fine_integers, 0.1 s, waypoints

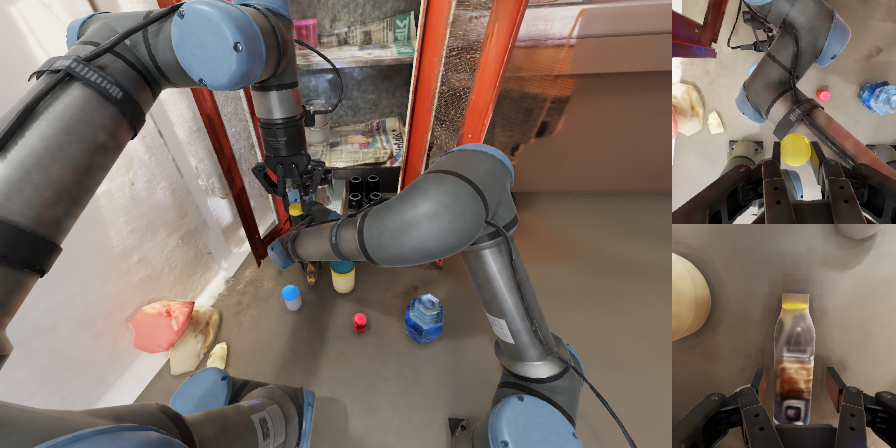R 491 185 21, 0 0 -100, -12 99 0, 59. L 294 134 446, -8 0 -100, 4 -100 0, 30. Camera -112 -9 744, 75 12 -65, 11 -99 -6
49121,18533,2130,-1894,31344,-15,5921,29362,13414,44569,31379,702,-1181,2991

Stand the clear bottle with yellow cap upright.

49146,18342,1713,-1851,31356,-33,1981,32598,8502,43993,30846,7508,-1199,0
